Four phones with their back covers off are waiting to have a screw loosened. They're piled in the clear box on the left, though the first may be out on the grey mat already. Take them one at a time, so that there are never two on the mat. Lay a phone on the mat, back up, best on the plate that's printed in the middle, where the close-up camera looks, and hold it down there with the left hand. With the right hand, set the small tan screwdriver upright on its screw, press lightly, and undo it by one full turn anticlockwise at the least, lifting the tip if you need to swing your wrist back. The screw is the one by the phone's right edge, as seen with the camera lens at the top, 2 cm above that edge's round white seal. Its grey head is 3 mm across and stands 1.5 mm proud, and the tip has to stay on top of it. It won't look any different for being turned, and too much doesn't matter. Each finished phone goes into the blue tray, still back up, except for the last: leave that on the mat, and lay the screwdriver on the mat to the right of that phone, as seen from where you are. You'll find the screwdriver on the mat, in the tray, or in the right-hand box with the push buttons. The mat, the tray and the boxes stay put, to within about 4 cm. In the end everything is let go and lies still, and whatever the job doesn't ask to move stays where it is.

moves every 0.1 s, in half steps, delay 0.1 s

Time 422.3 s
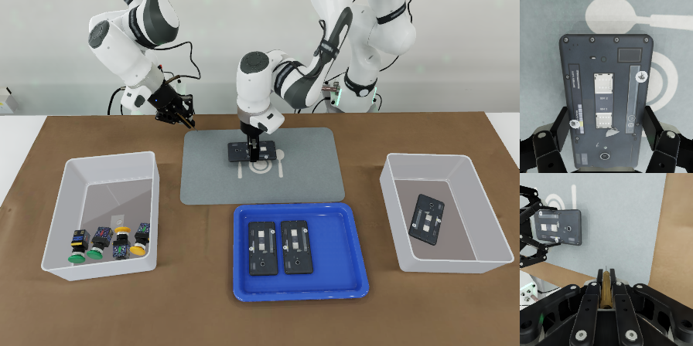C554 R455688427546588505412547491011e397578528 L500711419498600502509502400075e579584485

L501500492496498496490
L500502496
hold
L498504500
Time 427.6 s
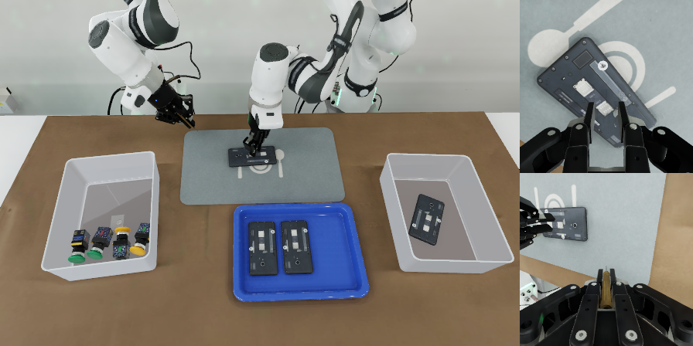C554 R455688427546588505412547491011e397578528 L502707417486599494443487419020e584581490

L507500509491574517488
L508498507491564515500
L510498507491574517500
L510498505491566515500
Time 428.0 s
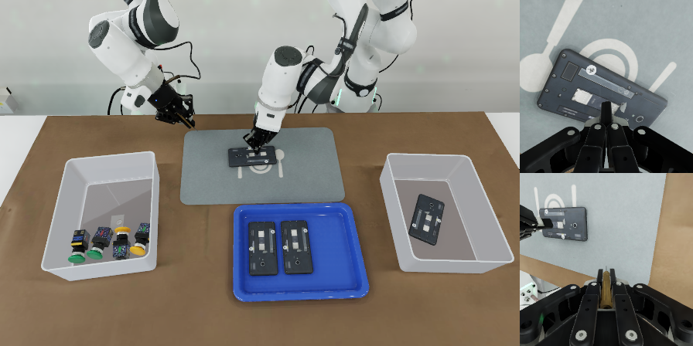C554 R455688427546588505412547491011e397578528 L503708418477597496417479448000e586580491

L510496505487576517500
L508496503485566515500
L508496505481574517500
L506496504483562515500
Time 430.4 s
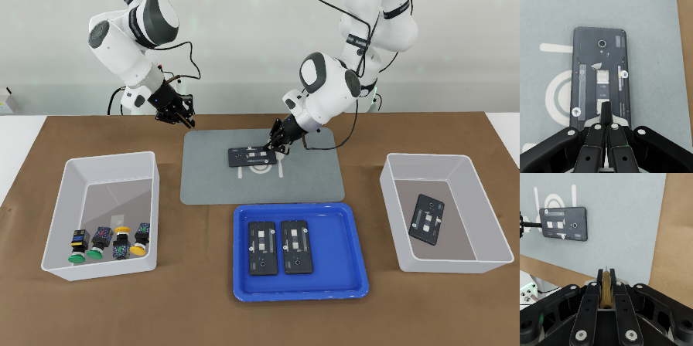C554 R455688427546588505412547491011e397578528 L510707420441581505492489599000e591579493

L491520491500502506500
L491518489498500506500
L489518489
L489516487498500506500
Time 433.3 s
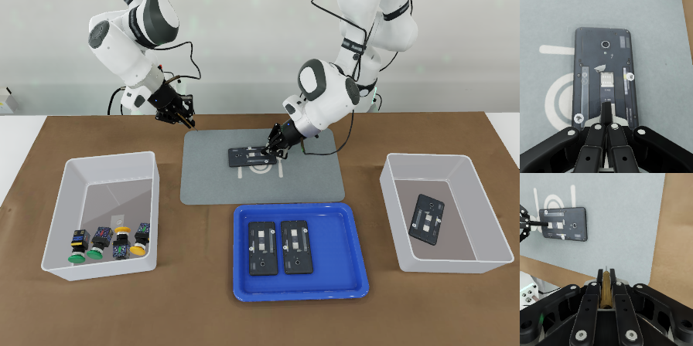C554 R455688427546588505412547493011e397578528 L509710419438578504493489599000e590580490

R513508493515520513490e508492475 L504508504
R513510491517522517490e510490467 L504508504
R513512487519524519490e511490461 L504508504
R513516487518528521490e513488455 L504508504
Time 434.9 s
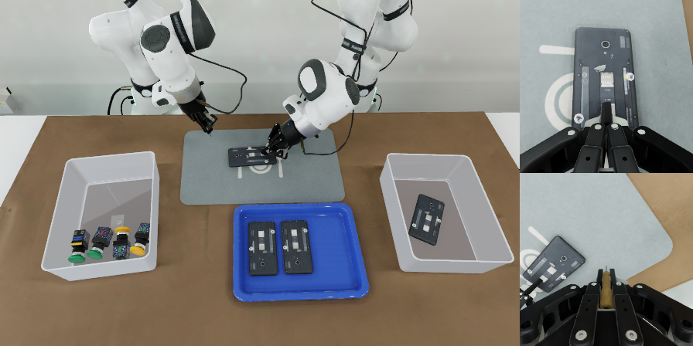C554 R468693426520597511425507566011e404575512 L509710419438578504493489599000e590580490

R546522475500546524490e526500444 L504508504
R548520475498546522490e528500444 L504508504
R550520476499546520490e528502444 L504508504
R552520478497544520490e528504446 L504508504
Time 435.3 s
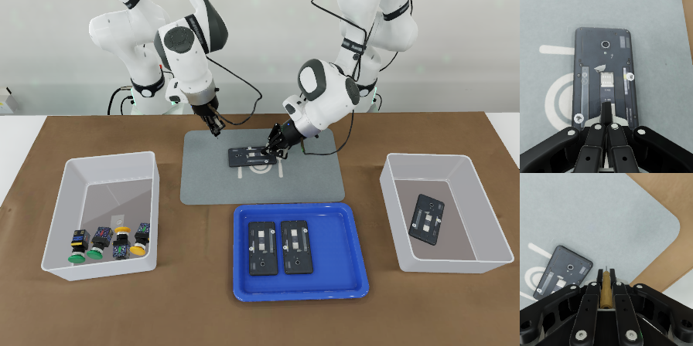C554 R473695426513599510440500580011e407574507 L509710419438578504493489599000e590580490

R552520478495542518490e528504446 L504508504
R554520480495542516490e528506448 L504508504
R553520482493540516490e528506450 L504508504
R551520482493538514490e527506454 L504508504
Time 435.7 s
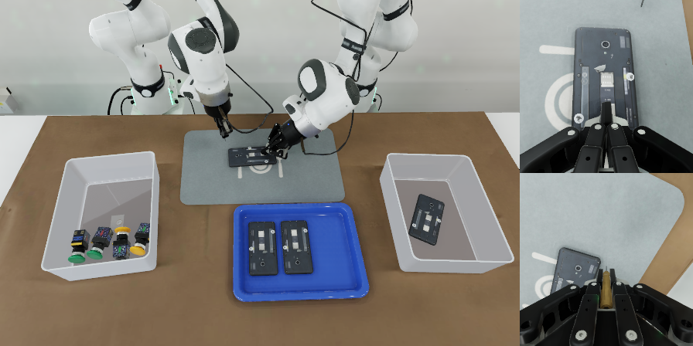C554 R481697425506599508462495592011e410575501 L509710419438578504493489599000e590580490

R551518482491536511490e527508456 L504508504
R551518484491534511490e527508458 L504508504
R547516483491532509490e525508460 L504508504
R547516485491530507490e525508462 L504508504
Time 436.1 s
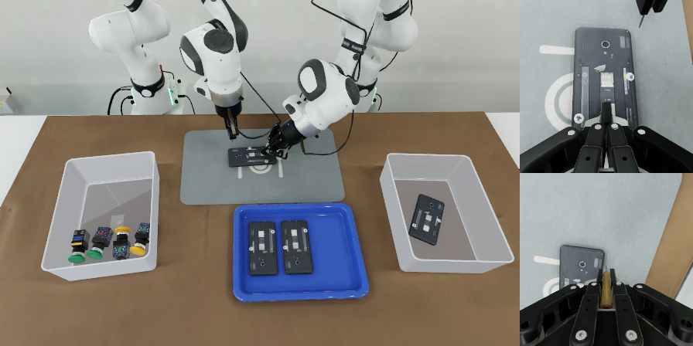C554 R486699426503600506478494597011e412575498 L509710419438578504493489599000e590580490

R543514485491528507490e523508466 L504508504
R539514485492524505490e520508467 L504508504
R537514485492520505490e518508471 L504508504
R533512484492516503490e516506473 L504508504
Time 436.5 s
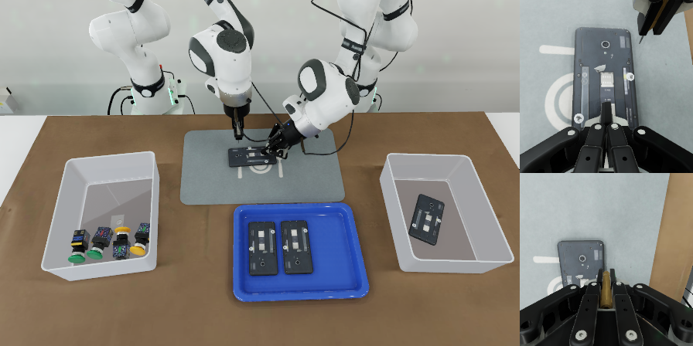C554 R490700426501600505492495600011e414576495 L509710419438578504493489599000e590580490

R529510484492512503490e516506477 L504508504
R523510486492508503490e511506481 L504508504
R517508485492506503490e509504485 L504508504
R515506485492502501490 L504508504
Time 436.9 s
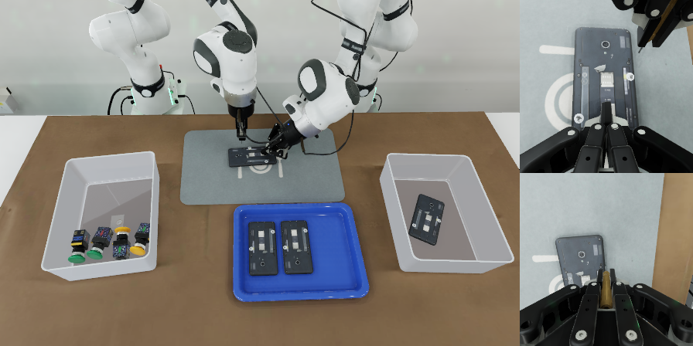C554 R493700426500600504498496600011e415576493 L509710419438578504493489599000e590580490

R513506483492502501490 L504508504
R513506483492500501490 L504508504
R511506489 L504508504
R509506493 L504508504
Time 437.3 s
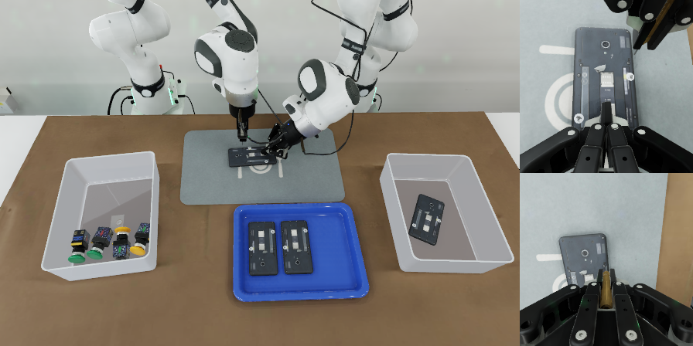C554 R494701425499600501498499600011e416577492 L509710419438578504493489599000e590580490

R506504496 L504508504
L504508504
L504508504
L504508504
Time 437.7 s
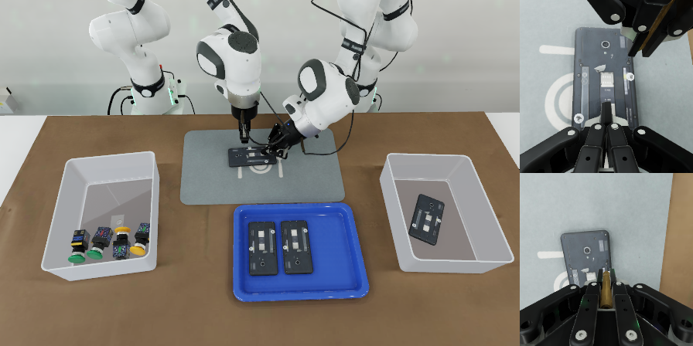C554 R495702424499600501498499600011e417577491 L509710419438578504493489599000e590580490

R498498502 L504508504
R496498502 L504508504
R496498502 L504508504
R496498502 L504508504
R496498502 L504508504
R496498502 L504508504
R496498502 L504508504
R496500502 L504506504
R496502502 L504502504
R496504502 L504502504
R496506502 L504502504
R496506502 L504502504
R496508502 L504502504
R496508502 L504502504
R496508502 L504502504
R498508500 L504502504
R498508500 L504502504
R498506500 L504502504
R498506500 L504502504
L504502504
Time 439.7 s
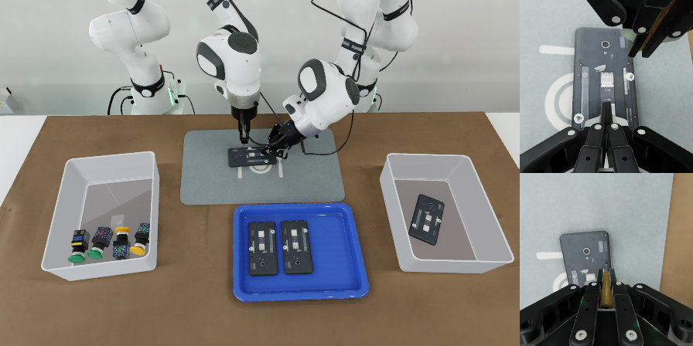C554 R495702424499600501498499600011e417577491 L509710419438578504493489599000e590580490

L504502504
L504502504
L504502504
L504502504
L504502504
L504502504
L504502504
R502502498 L504502504
L504502504
L504502504
L504502504
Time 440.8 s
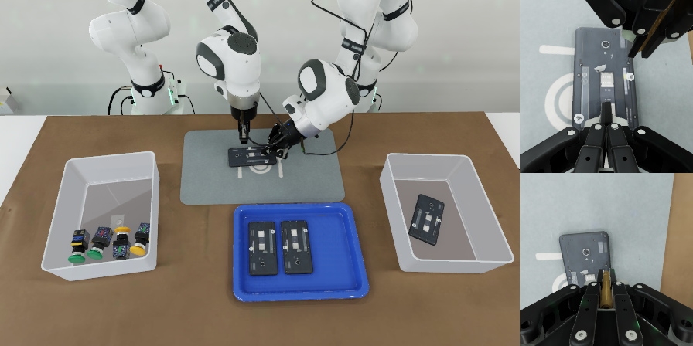C554 R494703424499600501498499600011e417577491 L509710419438578504493489599000e590580490

L504502504
L504502504
L504502504
L504502504
L504502504
L504502504
L504502504
L504502504
L504502504
L504502504
L504502504
L504502504
L504502504
L504502504
L504502504
L504502504
L504502504
L504502504
L504502504
L504502504
L504502504
L504502504
L504502504
L504502504
L504502504
L504502504
L504502504
L504502504
L504502504
L504502504
L504502504
L504502504
L504502504
L504502504
L504502504
L504502504
L504502504
L504502504
L504502504
L504502504
L504502504
L504502504
L504502504
L504502504
L504502504
L504502504
L504502504
L504502504
L504502504
L504502504
L504502504
L504502504
L504502504
L504502504
L504502504
L504502504
R498500500 L504502504
L504502504
L504502504
L504502504
L504502504
L504502504
L504502504
L504502504
L504502504
L504502504
L504502504
L504502504
L504502504
L504502504
L504502504
R498502502 L504502504
L504502504
L504502504
L504502504
L504502504
L504502504
L504502504
L504502504
L504502504
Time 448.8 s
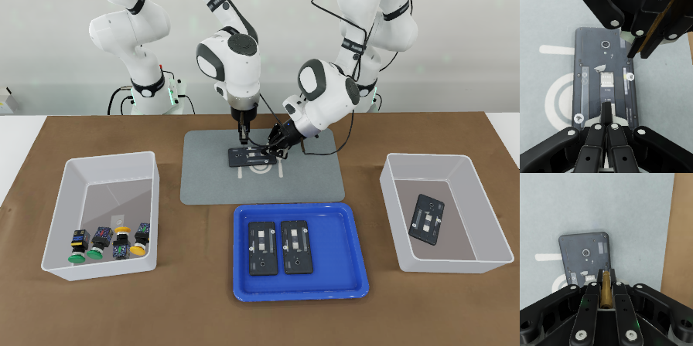C554 R494703424499600501498499600011e417577491 L509710419438578504493489599000e590580490

L504502504
L504502504
L504502504
L504502504
L504502504
R502500498 L504502504
L504502504
L504502504
L504502504
L504502504
L504502504
L504502504
L504502504
L504502504
L504502504
L504502504
L504502504
L504502504
L504502504
L504502504
R500502500 L504504504
L504508504
L504508504
R500504502 L504508504
R498504502 L504508504
R498504504 L504508504
R498504504 L504508504
R496504504 L504508504
R498504504 L504508504
R498504504 L504508504
R498502504 L504508504
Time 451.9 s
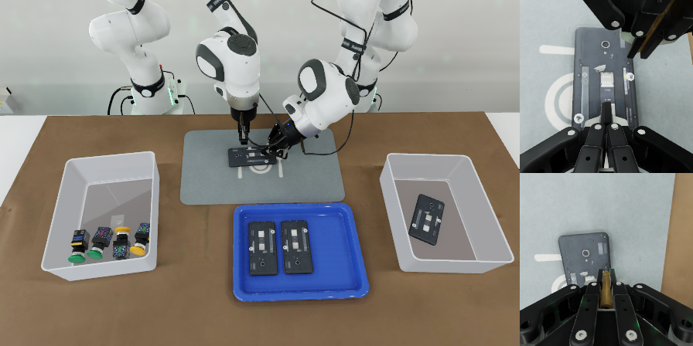C554 R494704424499600500498500600011e417577491 L509710419438578504493489599000e590580490

R498502504 L504508504
R498502504 L504508504
R498502504 L504508504
R498502504 L504508504
R498502504 L504508504
R498502504 L504508504
R498502504 L504508504
R498502504 L504508504
R498502504 L504508504
R498502504 L504508504
R498502502 L504504504
R500500500 L504502504
R498496500 L504502504
R498494500 L504502504
R498492500 L504502504
R498488500 L504502504
R498488500 L504502504
R498488500 L504502504
R498488500 L504502504
R498488500 L504502504
R498488500 L504502504
R500490500 L504502504
R502490498 L504502504
R502492498 L504502504
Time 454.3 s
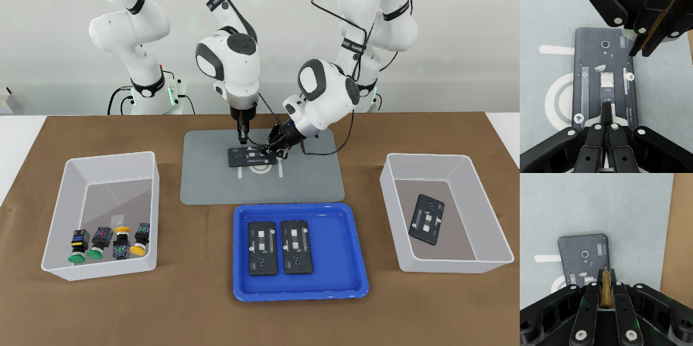C554 R494703425499600500498500600011e417577491 L509710419438578504493489599000e590580490

R504494498 L504502504
R504498498 L504502504
R504500498 L504502504
R504500498 L504502504
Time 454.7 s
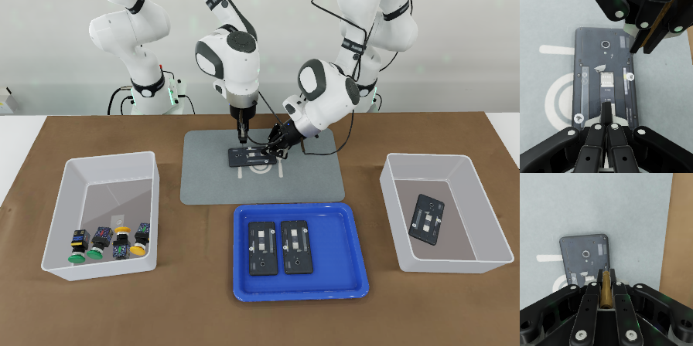C554 R494702425499600500498500600011e416577492 L509710419438578504493489599000e590580490

R504500498 L504502504
R504500498 L504502504
L504502504
L504502504
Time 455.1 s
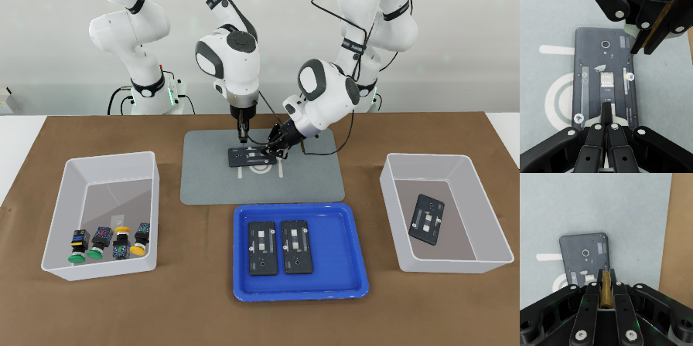C554 R494702425499600500498500600011e416577492 L509710419438578504493489599000e590580490

L504502504
R500504498 L504502504
R500504498 L504502504
R504506498 L504502504
R506506496 L504502504
R506506496 L504502504
R506506496 L504502504
R506508496 L504502504
R504508496 L504502504
R504508496 L504502504
R504506496 L504502504
R502502498 L504502504
L504502504
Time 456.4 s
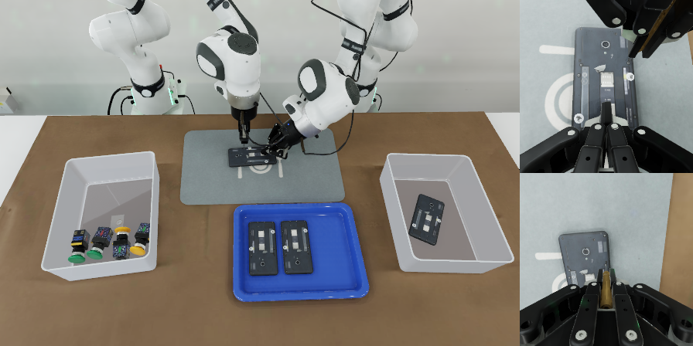C554 R495703424499600501498499600011e417577491 L509710419438578504493489599000e590580490

L504502504
L504502504
L504502504
L504502504
L504502504
R498500498 L504502504
R498502498 L504502504
L504502504
L504502504
L504502504
L504502504
L504502504
L504502504
L504502504
L504502504
L504502504
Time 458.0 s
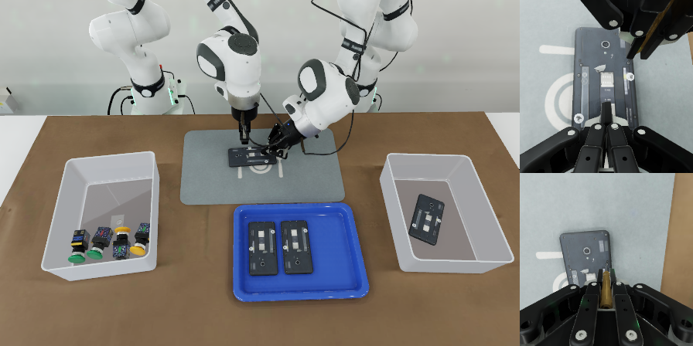C554 R495703424499600501498499600011e417577490 L509710419438578504493489599000e590580490

L504502504
L504502504
L504502504
L504502504
L504502504
L504502504
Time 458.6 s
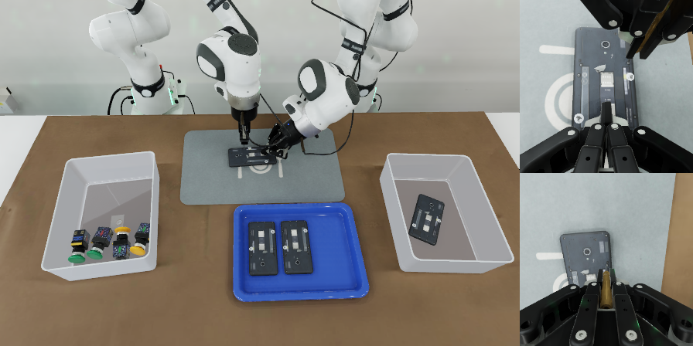C554 R495703424499600501498499600011e417577491 L509710419438578504493489599000e590580490

L504502504
L504502504
L504502504
L504502504
L504502504
L504502504
L504502504
L504502504
L504502504
L504502504
L504502504
L504502504
L504502504
L504502504
L504502504
L504502504
L504502504
L504502504
L504502504
L504502504
L504502504
L504502504
L504502504
L504502504
L504502504
L504502504
L504502504
L504502504
L504502504
L504502504
L504502504
L504502504
L504502504
L504502504
L504502504
L504502504
L504502504
L504502504
L504502504
L504502504
L504502504
L504502504
L504502504
L504502504
R500498502 L504502504
L504502504
L504502504
L504502504
L504502504
L504502504
L504502504
L504502504
L504502504
L504502504
L504502504
L504502504
L504502504
L504502504
L504502504
L504502504
L504502504
L504502504
L504502504
L504502504
L504502504
L504502504
L504502504
L504502504
L504502504
L504502504
L504502504
L504502504
L504502504
L504502504
L504502504
L504502504
L504502504
L504502504
L504502504
L504502504
L504502504
L504502504
L504502504
R500502500 L504502504
L504502504
L504502504
L504502504
L504502504
L504502504
L504502504
L504502504
L504502504
L504502504
L504502504
L504502504
L504502504
L504502504
L504502504
R502502500 L504502504
R502504500 L504502504
R502504500 L504502504
L504502504
L504502504
L504502504
L504502504
L504502504
L504502504
L504502504
L504502504
L504502504
L504502504
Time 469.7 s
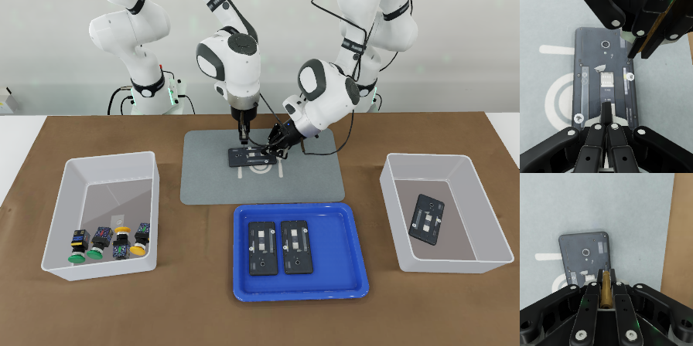C554 R495703424499600500498500600011e417577491 L509710419438578504493489599000e590580490

L504502504
L504502504
R500498498 L504502504
R500496498 L504502504
R500496498 L504502504
R500496498 L504502504
R500496498 L504502504
R500496498 L504502504
R500496498 L504502504
R500496498 L504502504
R500496498 L504502504
R500496498 L504502504
R500496498 L504502504
R500496498 L504502504
L504502504
L504502504
L504502504
L504502504
L504502504
L504502504
L504502504
L504502504
R500502500 L504502504
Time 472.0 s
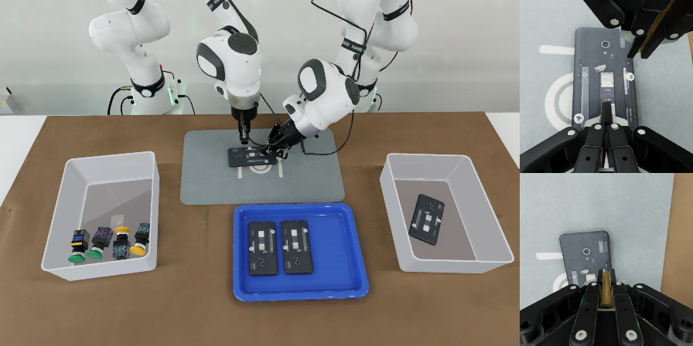C554 R495703424499600501498499600011e417577491 L509710419438578504493489599000e590580490

L504502504
L504502504
L504502504
L504502504
L504502504
L504502504
L504502504
L504502504
L504502504
L504502504
L504502504
L504502504
L504502504
L504502504
R500504500 L504502504
R500504500 L504502504
L504502504
L504502504
L504502504
L504502504
L504502504
L504502504
L504502504
L504502504
L504502504
L504502504
L504502504
L504502504
L504502504
R498502500 L504502504
L504502504
L504502504
L504502504
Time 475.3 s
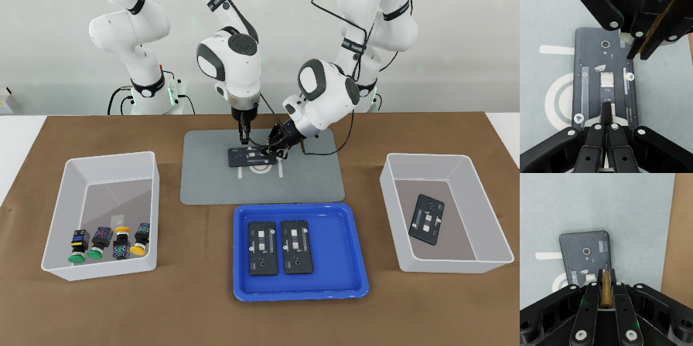C554 R495703424499600501498499600011e417577490 L509710419438578504493489599000e590580490

L504502504
L504502504
L504502504
L504502504
L504502504
L504502504
L504502504
L504502504
L504502504
L504502504
L504504504
R498502500 L504508504
R498504502 L504508504
R496504502 L504508504
R496504504 L504508504
R496504504 L504508504
R494506504 L504508504
R494506506 L504508504
R494506506 L504508504
R494506506 L504508504
R494506506 L504508504
R494506506 L504508504
R494506506 L504508504
R494506506 L504508504
R494506506 L504508504
R494506506 L504508504
R494506506 L504508504
R494506506 L504508504
R494506506 L504508504
R494506506 L504508504
R494506506 L504508504
R492506505500454500490 L504508504
R489506507502408500490 L504508504
R489506507502372500490 L504508504
R489506507502362498490 L504508504
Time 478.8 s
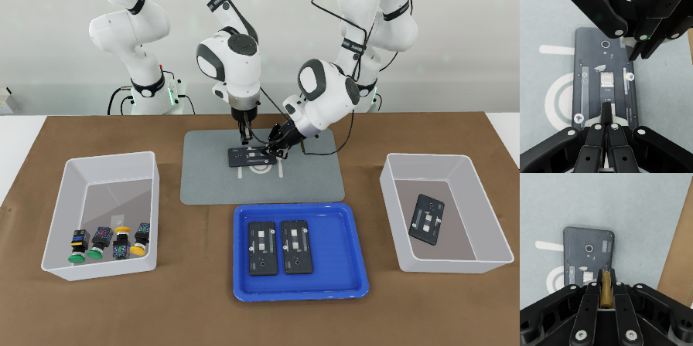C554 R495703424499600501464499593011e417577491 L509710419438578504493489599000e590580490

R489506507502396500490 L504508504
R487506507502394500490 L504508504
R487506507502382500490 L504508504
R488506505502362498490 L504508504
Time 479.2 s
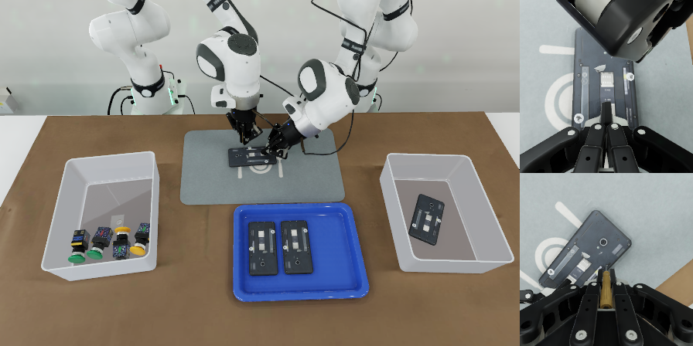C554 R495703424500600501422499562011e417577491 L509710419438578504493489599000e590580490

R488506505502358498490 L504508504
R488506505502396500490 L504508504
R488506503502392500490 L504508504
R488506503502382498490 L504508504
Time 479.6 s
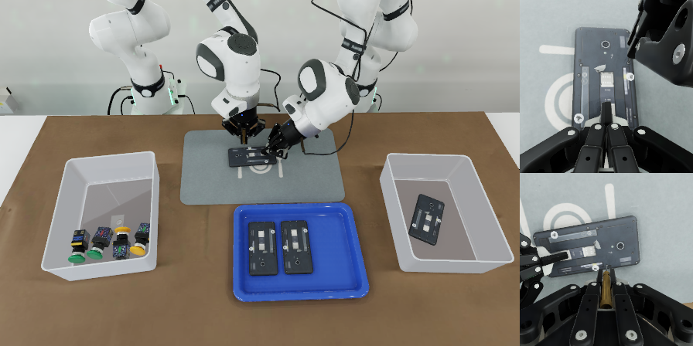C554 R494703425500600501400500495011e417577491 L509710419438578504493489599000e590580490

R488506503502362498490 L504508504
R488506501502358498490 L504508504
R490506501502394498490 L504508504
R490506501502390498490 L504508504
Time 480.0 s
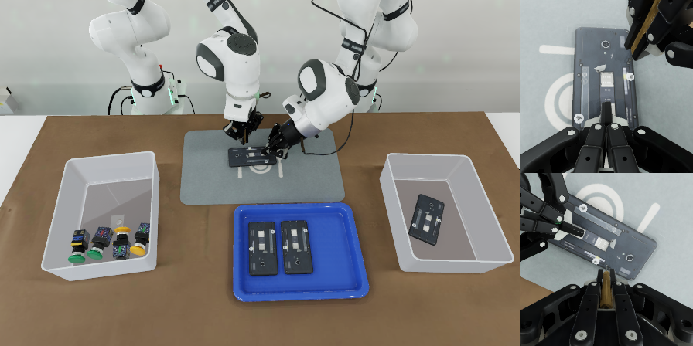C554 R494703425500600501426501433011e417577491 L509710419438578504493489599000e590580490

R490506501502380498490 L504508504
R492506501502362498490 L504508504
R492506499502354498490 L504508504
R492506501502356498490 L504508504
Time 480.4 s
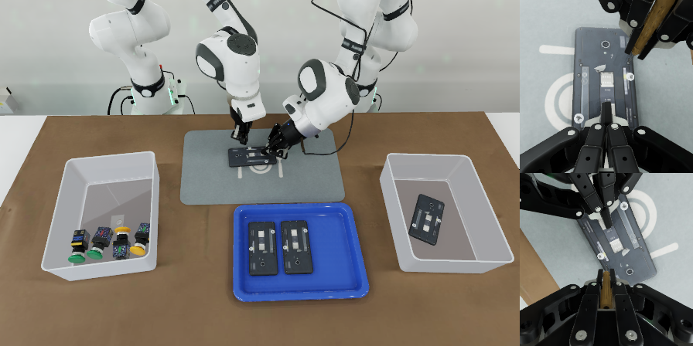C554 R494703424499600501473501404011e417577491 L509710419438578504493489599000e590580490

R494506502502394498490 L504508504
R494506502502392500490 L504508504
R494506502502428500490 L504508504
R494506502502454500490 L504508504
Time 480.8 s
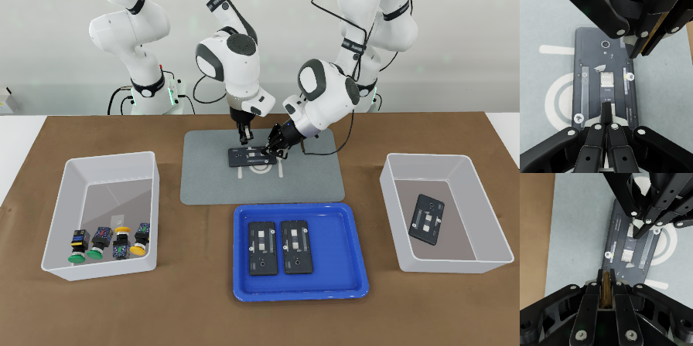C554 R494703424499600501539502408011e417577491 L509710419438578504493489599000e590580490

R494506502502480500490 L504508504
R494506502502492500490 L504508504
R494506502 L504508504
R494506502 L504508504
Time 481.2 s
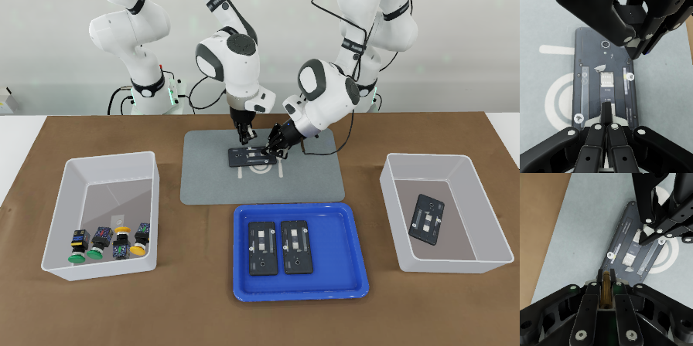C554 R494703424499600501547502412011e417577491 L509710419438578504493489599000e590580490

R494506504 L504508504
R494506504 L504508504
R494506504 L504508504
R494506504 L504508504
R494506504 L504508504
R494506504 L504508504
R494506504 L504508504
R498502502 L504504504
R502500500 L504502504
R502496500 L504502504
R502494500 L504502504
R502492500 L504502504
R502488500 L504502504
R502488500 L504502504
R502490500 L504502504
R502490500 L504502504
R502488500 L504502504
R502488500 L504502504
R502490500 L504502504
R502490500 L504502504
R502488500 L504502504
R502490500 L504502504
R502490500 L504502504
R502490500 L504502504
R502490500 L504502504
R502490500 L504502504
R502490502 L504502504
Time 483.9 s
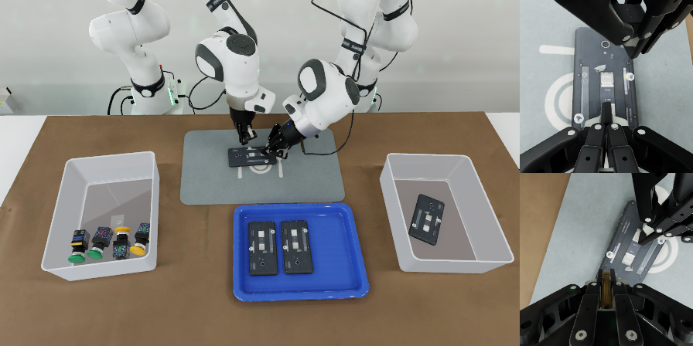C554 R493703424499600501547502412011e417577491 L509710419438578504493489599000e590580490

R506490504 L504502504
R510490507 L504502504
R510490505 L504502504
R506494504 L504502504
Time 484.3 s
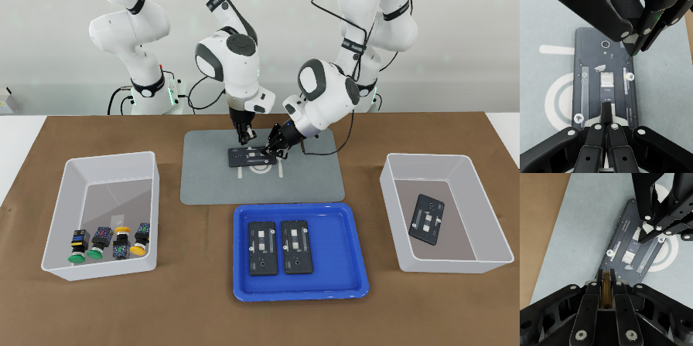C554 R494702424499600502547502412011e417577491 L509710419438578504493489599000e590580490

R502496502 L504502504
R500496502 L504502504
L504502504
L504502504
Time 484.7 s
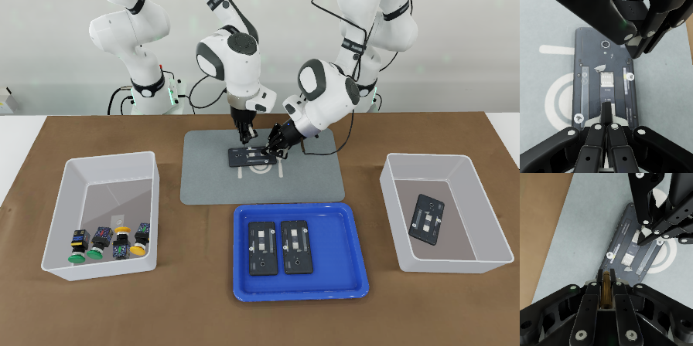C554 R494702424499600502547503412011e417577491 L509710419438578504493489599000e590580490

L504502504
L504502504
L504502504
L504502504
L504502504
L504502504
L504502504
L504502504
L504502504
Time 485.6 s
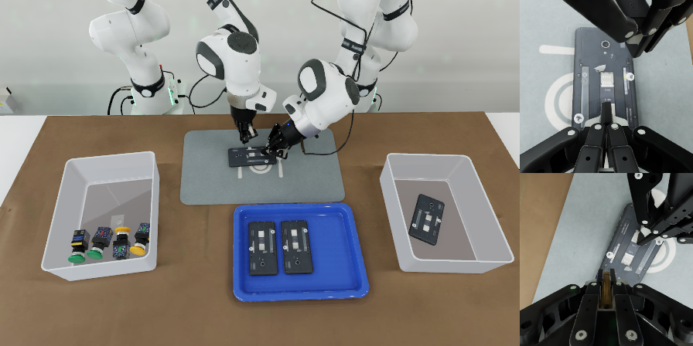C554 R494701424499600502547502412011e417577491 L509710419438578504493489599000e590580490

L504502504
L504502504
R498504502498546502490 L504502504
R498506502498592502490 L504502504
R498506502498630502490 L504502504
R498506502498642502490 L504502504
R498506502498608502490 L504502504
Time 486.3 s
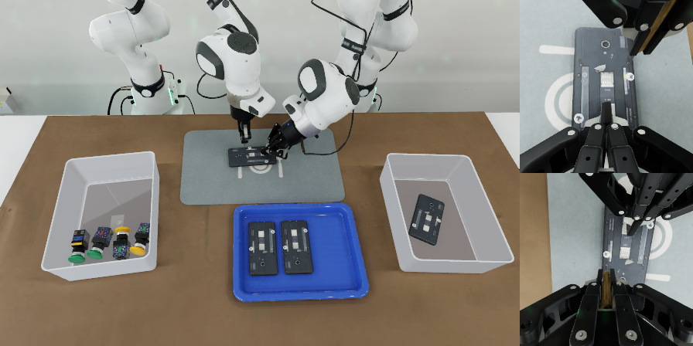C554 R494702424499600503497503400011e417577491 L509710419438578504493489599000e590580490

R498504502498610502490 L504502504
R500504500498622502490 L504502504
R500504500498642502490 L504502504
R500504500498646502490 L504502504
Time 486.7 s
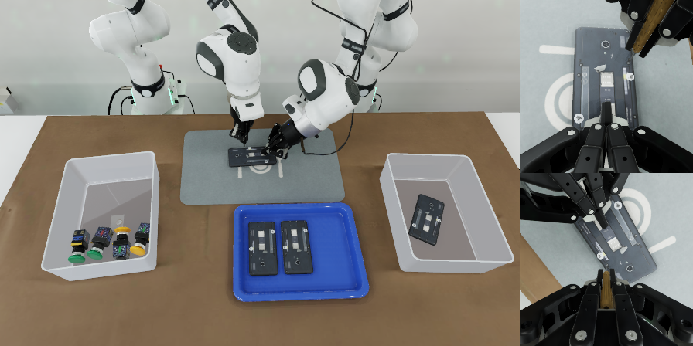C554 R494702424499600502440502420011e417577491 L509710419438578504493489599000e590580490

R500504500498608502490 L504502504
R500504500498610502490 L504502504
R500504500498622502490 L504502504
R500504500498642502490 L504502504
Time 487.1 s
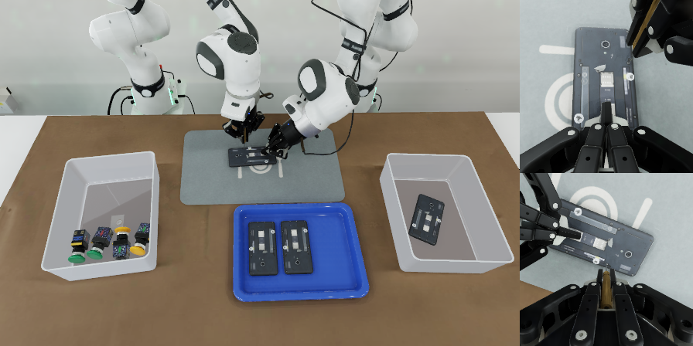C554 R494702425500600502407500463011e417577491 L509710419438578504493489599000e590580490

R500504500498646502490 L504502504
R500504500498608502490 L504502504
R500504498498610502490 L504502504
R500504498498622502490 L504502504
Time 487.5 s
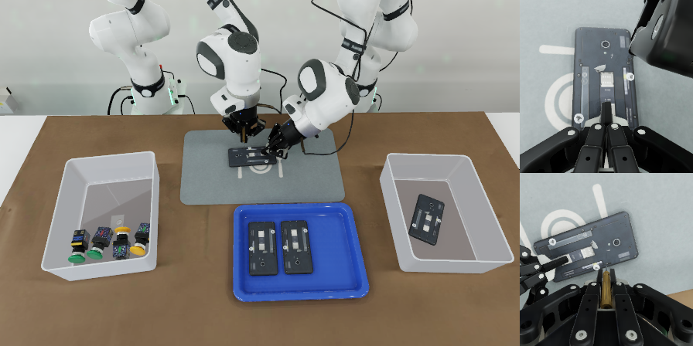C554 R494702425499600502406499533011e417577491 L509710419438578504493489599000e590580490

R500504496498642502490 L504502504
R500504496498646502490 L504502504
R500504496498608502490 L504502504
R500504496498610502490 L504502504
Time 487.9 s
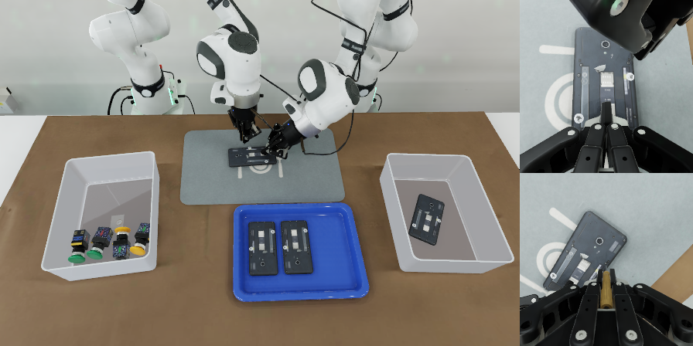C554 R495702425499600502442498581011e417577491 L509710419438578504493489599000e590580490

R500504494498622502490 L504502504
R500504494498596502490 L504502504
R500504496498558500490 L504502504
R500504496498526500490 L504502504
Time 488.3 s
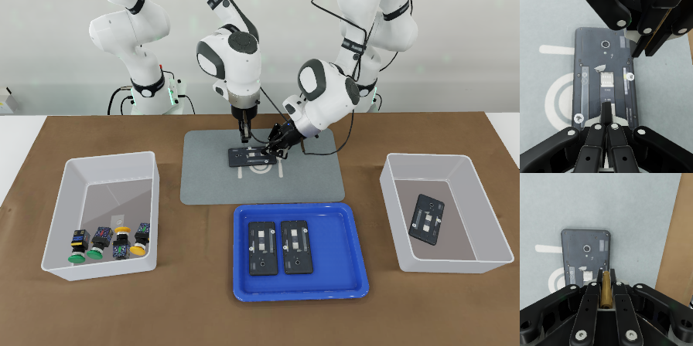C554 R495702425499600502490498600011e417577491 L509710419438578504493489599000e590580490

R500504494498512500490 L504502504
R500504496498508500490 L504502504
R500504496 L504502504
R500504496 L504502504
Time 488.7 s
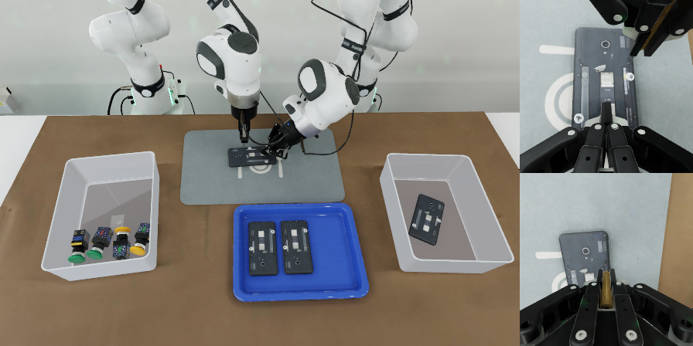C554 R495702425499600502498498600011e417577491 L509710419438578504493489599000e590580490

R500504496 L504502504
R500504496 L504502504
R502504496 L504502504
R502502498 L504502504
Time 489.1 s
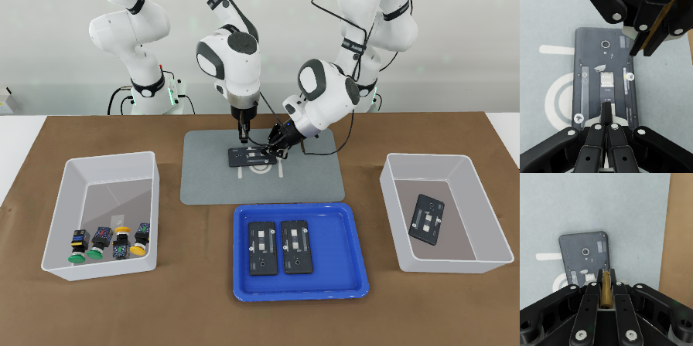C554 R494702424499600502499498600011e417577491 L509710419438578504493489599000e590580490

L504502504
L504502504
L504502504
L504502504
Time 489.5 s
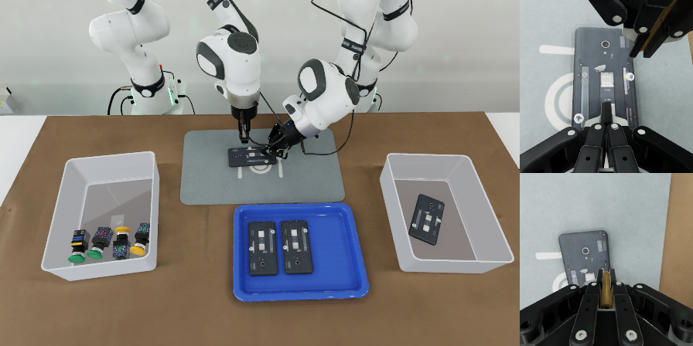C554 R495702425499600501499499600011e417577491 L509710419438578504493489599000e590580490

R498502498 L504502504
R498504498 L504502504
R498504498 L504502504
R498504498 L504502504
R500504496 L504502504
R500502496 L504502504
L504502504
L504502504
L504502504
